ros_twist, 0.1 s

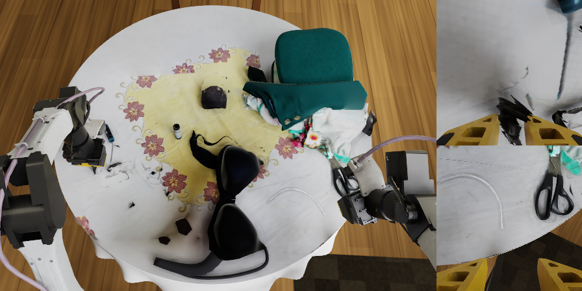R 286 -263 153, 36 18 -92, 43 -90 0, 38. L 401 382 22, -5 -1 -100, 1 -100 1, 18. Camera 32 34 904, 45 1 -90, 5 -100 1

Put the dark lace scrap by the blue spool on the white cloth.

right_twist: {linear: {x: 0.000, y: 0.000, z: 0.000}, angular: {x: 0.00, y: 0.00, z: 0.00}}
right_gripper: {position: 0.039}
left_twist: {linear: {x: 0.000, y: 0.000, z: 0.000}, angular: {x: 0.00, y: 0.00, z: 0.00}}
left_gripper: {position: 0.016}
